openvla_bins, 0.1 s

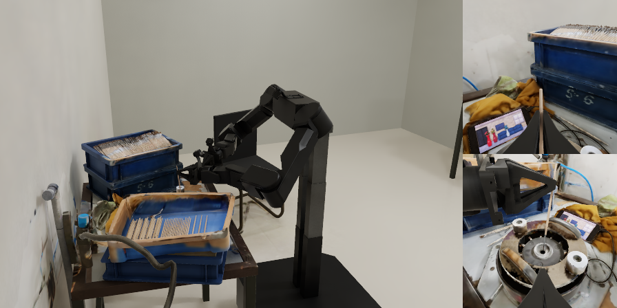R -131 67 2063, -52 52 -68, -85 -18 50, 0. L -219 77 1941, -96 -5 27, 27 -33 90, 3. Base. Camera 942, 0 -94 -34

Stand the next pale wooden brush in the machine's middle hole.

128 128 128 128 128 128 0 128 134 130 128 128 127 0 128 128 128
